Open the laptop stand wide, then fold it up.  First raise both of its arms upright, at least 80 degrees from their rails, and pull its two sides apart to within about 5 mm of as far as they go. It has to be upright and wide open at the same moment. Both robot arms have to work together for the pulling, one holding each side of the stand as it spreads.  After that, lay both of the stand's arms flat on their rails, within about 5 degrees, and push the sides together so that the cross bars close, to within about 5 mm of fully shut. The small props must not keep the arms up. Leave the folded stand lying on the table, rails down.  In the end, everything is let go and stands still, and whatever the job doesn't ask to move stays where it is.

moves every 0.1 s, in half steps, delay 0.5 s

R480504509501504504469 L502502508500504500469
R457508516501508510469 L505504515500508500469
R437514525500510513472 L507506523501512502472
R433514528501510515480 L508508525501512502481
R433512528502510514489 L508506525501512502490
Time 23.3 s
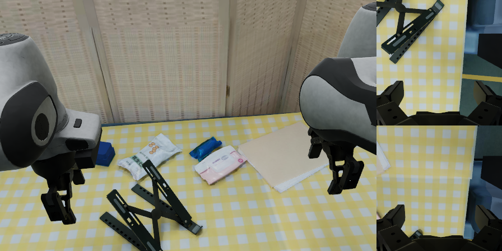C540 R564619347498600502509502400083e575537229 L442621336501600499507499400084e449536220

R461508515502506508500 L503504516500508500500
R461510515501508510500 L503504516501508502500
R446512522501512515500 L504506520501512502500
R430518529501512516500 L508510525501514502500
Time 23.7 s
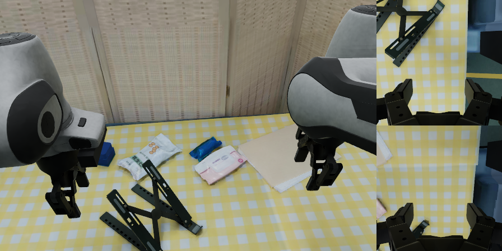C540 R552622352489599503502503400055e575535232 L444623340500600499499499400055e448535223

R458512518501506508500 L504508518500508500500
R461508517503506510500 L502506514500508500500
R450508521502512514500 L504508518501512502500
R429518527502514518500 L508512525501514502500
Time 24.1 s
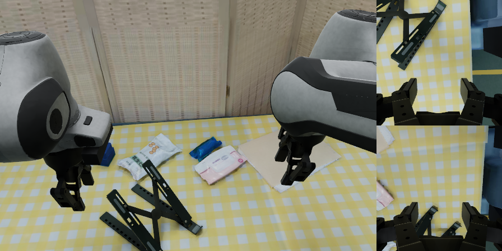C540 R544623355482598505495504400054e575534237 L444623343499600500492500400054e448534226

R457516516501506510500 L506510517501508502500
R462510519501506510500 L502508514501508502500
R448508521502512514500 L504508518501512502500
R428520530504514518500 L507514523501516502500
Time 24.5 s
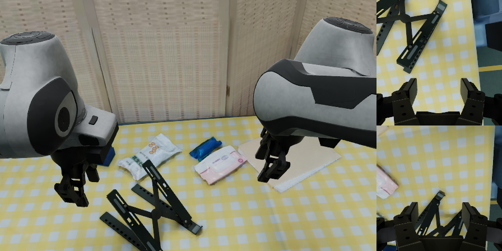C540 R533625360473596509488505401054e575532242 L446625347499600500484500401054e447533230

R456518519501508510500 L504510518500508500500
R463512516502508512500 L501510515500508500500
R451508523501512516500 L504512518501514502500
R429520527502514520500 L507520523501516502500
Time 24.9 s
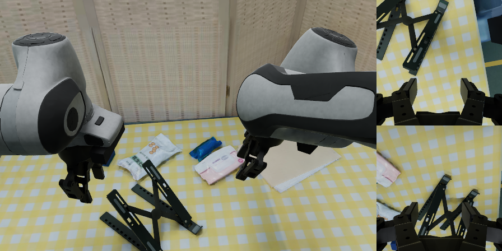C540 R523628364465593512480505402054e574530248 L447627350497600501476500403054e447531234

R456518521501508510500 L505514515501510502500
R463512521504508511500 L500512513500510500500
R451512523502514518500 L501514516503516501500
R433524526503514522500 L505522522501516502500
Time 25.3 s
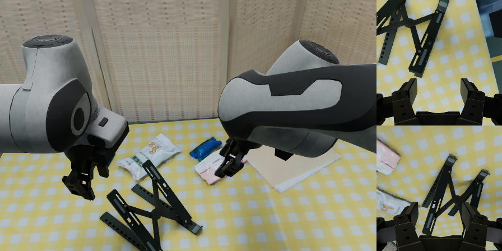C540 R513630368457589516471504404054e573529255 L448629353497600501467500405054e446530238

R436528529504514520500 L505526522501516502500
R445518531504516520500 L504524520501518502500
R449516525504514518500 L501520516503516501500
R467514515502508512500 L501514510500508500500
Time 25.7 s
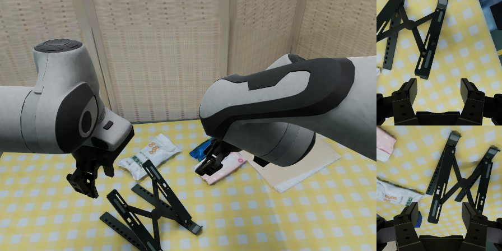C540 R500635373448582522462501408054e569529265 L449633357496600502457500410054e446530243

R475508514503506510500 L501512508500506500500
R477506512503506510500 L501512508501508502500
R474512511503508510500 L502514508501508502500
R478514509500506506500 L502512506500508500500
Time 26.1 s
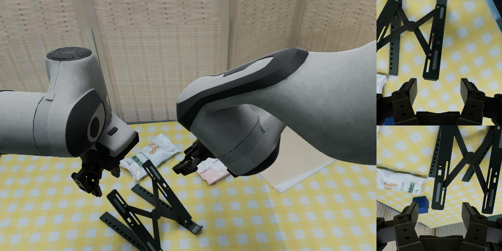C540 R489639378440575529453497412054e564530274 L450638360495600503447500415054e446529248

R484506509502504506500 L500508506
R486504509502504506500 L500508506500504500500
R485506507502504506500 L502508506
R485508507501504504500 L502508506501504502500
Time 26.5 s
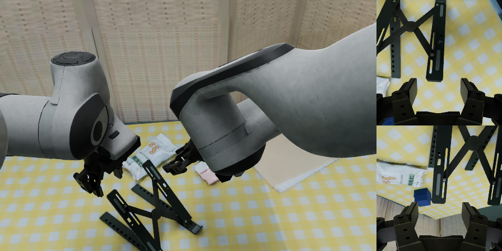C540 R485640380437571533449495414054e561531278 L450640361494600504443500418054e446529250

R485506507501504504500 L500506506503506501500
R491504505 L501504502
R496502501 L500504500
hold
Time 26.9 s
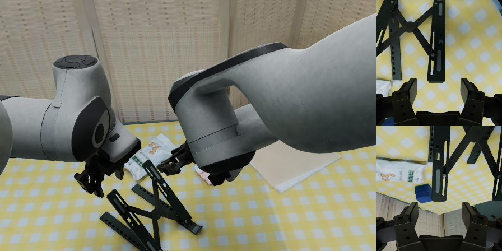C540 R482642381435567536446493416054e559532281 L450641362495600504440500420054e446529252

hold
hold
R486516509 L497514503497498499500
R472530518 L496528506
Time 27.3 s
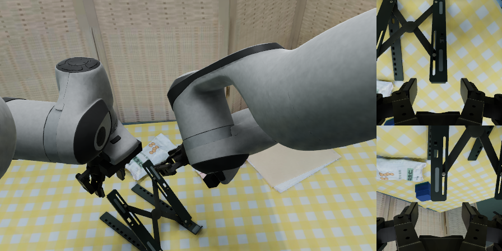C540 R481642382435566537445493417054e557532283 L450642363494600505438500421054e446529253

R464540524 L498538507
R466536524499500498500 L500536506
R467530521 L498534501
R466532519 L497534503
R472530518 L497530503
R480522515 L499522503
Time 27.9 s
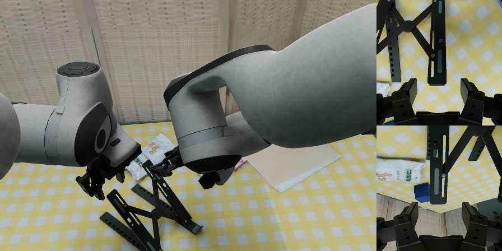C540 R476647384435567536446492416054e554535287 L449647364495600504439500421054e446529256

R489508510500500500490 L498512501500500500490
R491506505500500500490 L498506501500500500490
R497504503500500500460 L499504503500500500460
R499502503500500500460 L499502503500500500460
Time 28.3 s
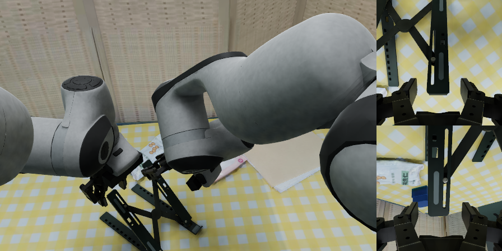C540 R469654388435567536446492416054e548539295 L449654364495600504439500421054e447529261

R501500502500500500460 L498502501500500500460
R501500502500500500467 L500500500500500500467
R501502502500500500473 L500500500500500500474
R501502502500500500473 L500500500500500500474
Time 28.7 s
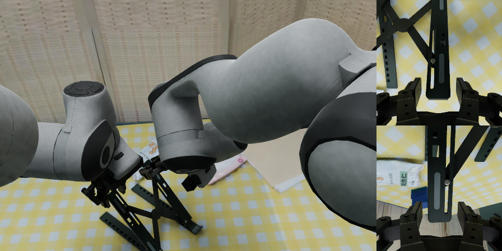C540 R468655389435567536446492416042e547540297 L449655364495600504439500421042e447529262

R501500502500500500473 L500500500500500500474
R501502502
R501502502
hold
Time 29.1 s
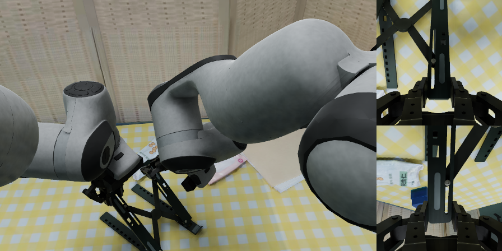C540 R468655389435567536446492416027e547540297 L449655364495600504439500421027e447529261

hold
R513492496504500507490 L510492492506500506490
R526484489511500513490 L522482482511500513490
R548472480518500522490 L539472466518500522490
R559470474521500525490 L547470457519500525490
R544478479515500520490 L535478465515500520490
R544482479515500520490 L535482465515500520490
R545480477518500523490 L537480465518500523490
R544482479517500520490 L536482467515500520490
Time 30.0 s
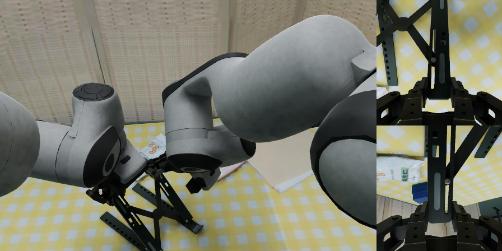C540 R473652387430559540446493416027e550538294 L453652361487599510439500421027e448529255

R550486479517500520490 L539486464514500518490
R544486479518500522490 L537488467518500522490
R544488479515500520490 L536488469515500520490
R542492480514500517490 L534494468512500517490
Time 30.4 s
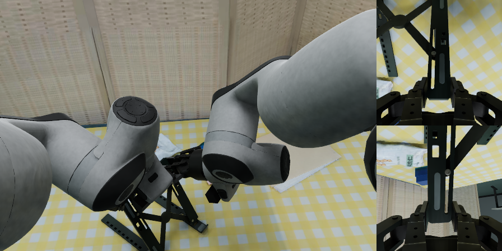C540 R484647382421539547447495415027e559533287 L462647353469592524438500421027e451530242

R529496486511500513490 L524496477511498513490
R533496485513500515490 L528496476511500515490
R530496488511500513490 L524498477510500511490
R517498494507500508490 L512500486507500508490
